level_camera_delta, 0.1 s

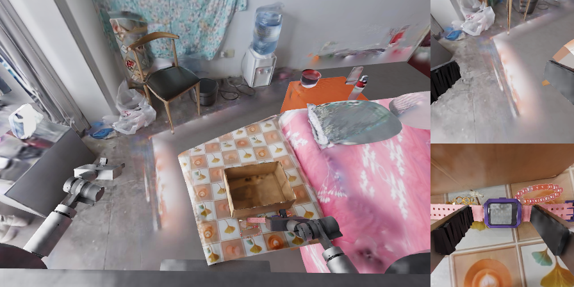R 306 1002 354, -1 89 46, 100 0 3, 66. L -518 873 580, 1 68 73, 100 1 -3, 96. Base. Camera 1046, 0 77 64, 100 0 0

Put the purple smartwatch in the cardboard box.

R500511501500500500501 L500500500
